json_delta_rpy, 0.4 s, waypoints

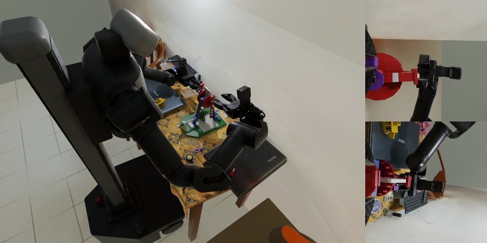R 452 -84 266, -1 96 -27, 99 4 11, 41. L 469 119 180, 5 -97 25, -100 -5 -1, 11. Camera -62 -707 959, 30 60 -74, 89 -45 0

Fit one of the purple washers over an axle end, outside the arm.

{"right": {"position": {"x": 0.2, "y": -0.2, "z": -0.1}, "grip": 0.46}, "left": {"position": {"x": -0.3, "y": -5.5, "z": -1.3}, "rotation": {"roll": 0.1, "pitch": 0.3, "yaw": -0.1}, "grip": 0.00}}
